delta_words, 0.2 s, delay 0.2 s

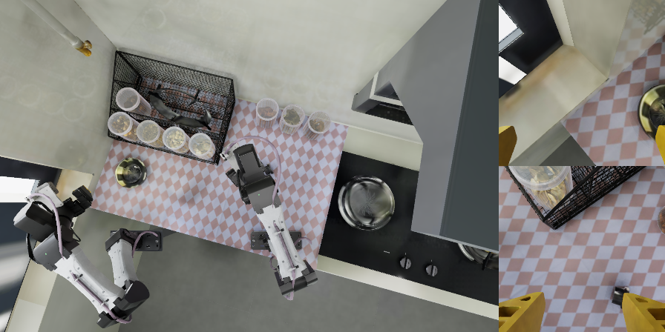R -44 893 120, -29 88 38, 76 -3 64, 53. L -611 897 11, -41 74 53, 83 7 55, 94. Camera 1113, -2 99 13, 100 2 0

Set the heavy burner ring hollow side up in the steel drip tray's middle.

R left 72 down 15 near 10 tipnear 1 ccw 15 tipleft 2 close 1 L left 23 down 12 near 7 tipaway 2 ccw 6 tipleft 2
